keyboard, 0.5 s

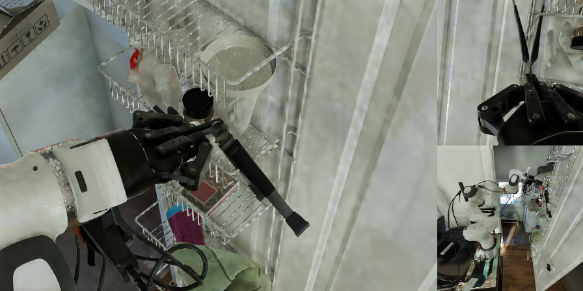R -2 613 450, 79 27 55, -60 15 79, 5. Camera 1227, 0 82 57, 100 0 0

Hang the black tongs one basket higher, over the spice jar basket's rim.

> d12 f21 w12 k3 j2 x5
